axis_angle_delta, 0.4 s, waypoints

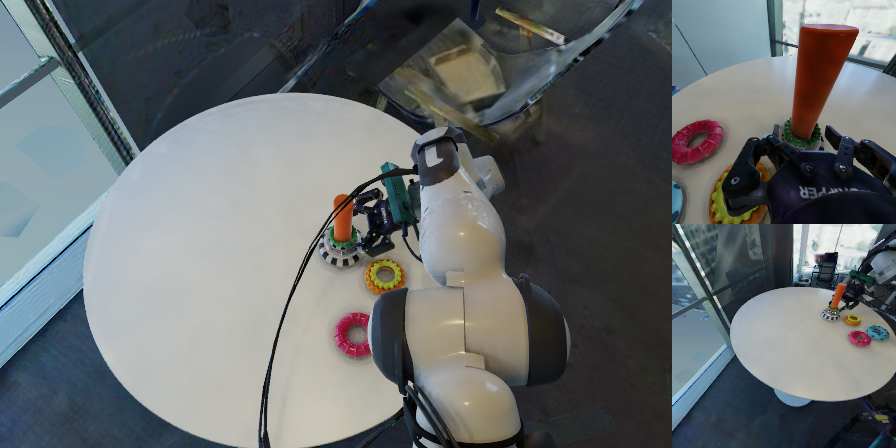R 673 -66 64, 11 86 -50, 99 -13 0, 81. Camera 164 99 1013, 49 -14 -86, -27 -96 0

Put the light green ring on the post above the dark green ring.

position: -1.3 -5.6 1.5; rotation: 0.04 0.15 0.99 0.5; gripper: 8.0
